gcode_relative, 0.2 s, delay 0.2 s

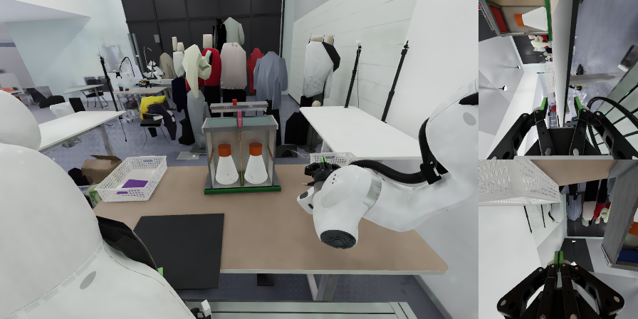R 529 -307 194, 97 -24 0, 24 97 0, 0. L 219 201 7, 93 35 -12, -12 -3 -99, 58. Camera -102 -43 547, 88 4 -47, 3 -100 -4

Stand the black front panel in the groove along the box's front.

T1 G91 G1 X0.0 Y0.0 Z0.0 A0.0 B0.0 C0.0 S0.3
T2 G91 G1 X1.3 Y0.9 Z0.5 A0.5 B-1.0 C0.3 S58.5
